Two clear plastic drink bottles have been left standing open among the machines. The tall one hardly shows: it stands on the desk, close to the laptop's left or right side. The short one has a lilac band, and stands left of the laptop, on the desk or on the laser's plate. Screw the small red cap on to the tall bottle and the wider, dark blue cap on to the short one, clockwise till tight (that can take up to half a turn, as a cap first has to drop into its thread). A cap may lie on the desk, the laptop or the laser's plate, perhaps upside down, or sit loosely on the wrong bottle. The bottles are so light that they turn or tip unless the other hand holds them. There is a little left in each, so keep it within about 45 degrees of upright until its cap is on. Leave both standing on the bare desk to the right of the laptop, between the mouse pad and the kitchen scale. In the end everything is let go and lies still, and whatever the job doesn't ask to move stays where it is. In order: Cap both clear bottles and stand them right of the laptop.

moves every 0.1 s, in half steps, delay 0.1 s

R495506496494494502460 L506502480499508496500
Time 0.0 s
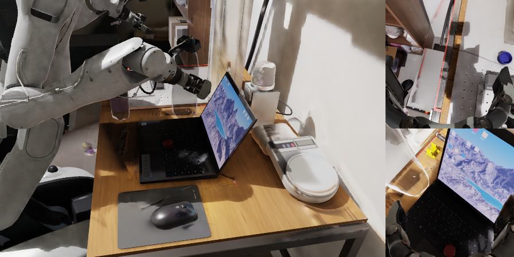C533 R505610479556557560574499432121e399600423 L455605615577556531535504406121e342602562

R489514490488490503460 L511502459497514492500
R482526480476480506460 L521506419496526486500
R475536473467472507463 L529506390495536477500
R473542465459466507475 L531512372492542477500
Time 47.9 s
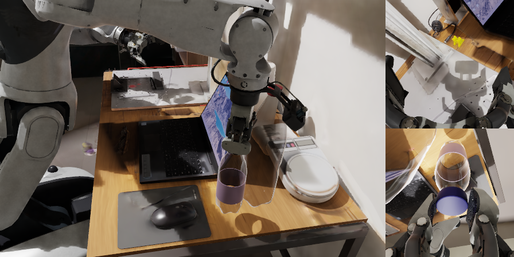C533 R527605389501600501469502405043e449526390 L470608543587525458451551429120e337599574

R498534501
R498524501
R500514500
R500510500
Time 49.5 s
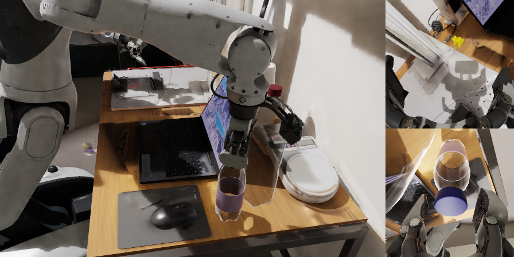C533 R526611389500600502469502405064e451527390 L470608543587525458451551429120e336599574

hold
hold
hold
hold
R499486498
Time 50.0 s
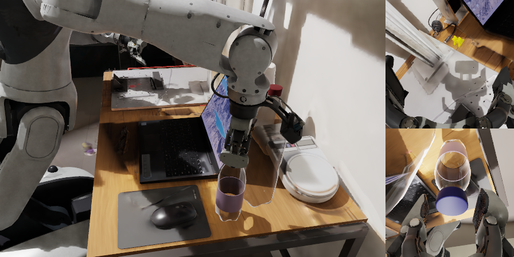C533 R527611389500600502469502405064e451527390 L470608543587525458451551429120e336599574

R499470498
R501446497499498496500
R502430499499496496500
R491436494500484486500
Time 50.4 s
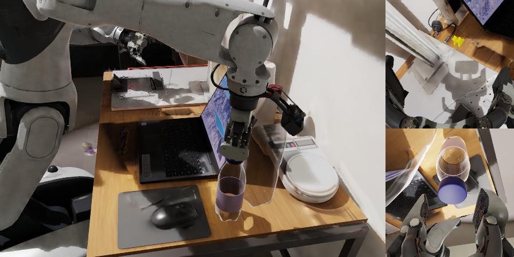C533 R526603389500600502470502405064e447521390 L470608543587525458451551429120e336599574

R484448494501474476500e439416494
R464462485499462465500e408412491
R455468482497454459500
R445474486500452457500
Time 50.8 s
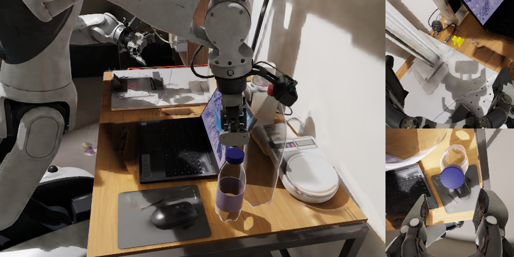C533 R522595389523597507499508400064e434509389 L470608543587525458451551429120e336599574

R448472486501450454500
R449476488501456461500
R456480491501460466500
R468486492501472473500
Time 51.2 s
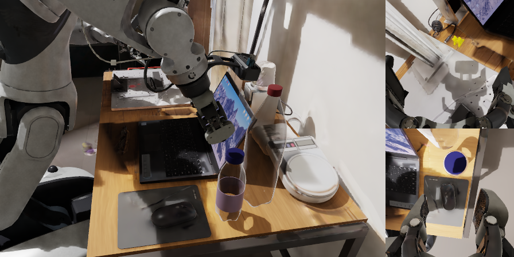C533 R513591387546586520536502407064e415503388 L470608543587525458451551429120e336599574

R477490494502482482500
R489494498503490491500
R496496498
hold
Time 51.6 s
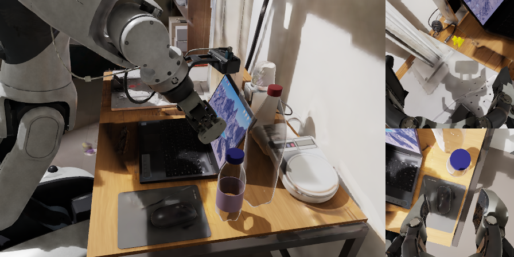C533 R510590386551582526544501410064e409504387 L470608543587525458451551429120e336599574

hold
hold
hold
hold
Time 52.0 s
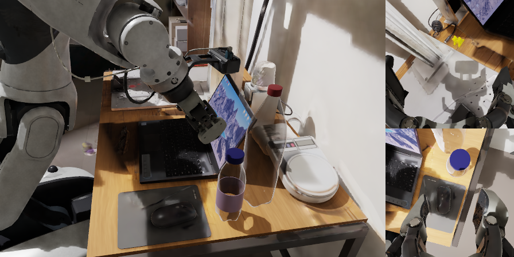C533 R510590386551582526544501410064e409504387 L470608543587525458451551429120e336599574

hold
hold
hold
hold
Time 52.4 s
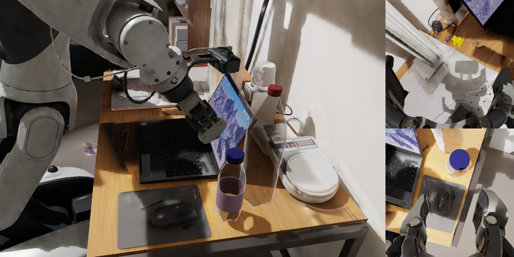C533 R510589386551582526544501410064e408504387 L470608543587525458451551429120e336599574

hold
hold
hold
hold
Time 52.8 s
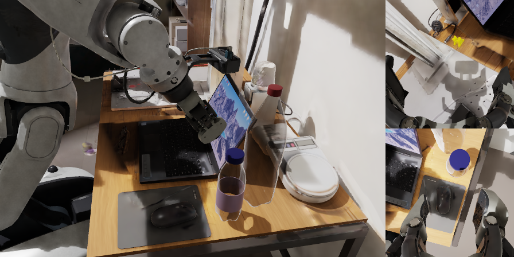C533 R510589386551582526544501410064e408504387 L470608543587525458451551429120e336599574

done
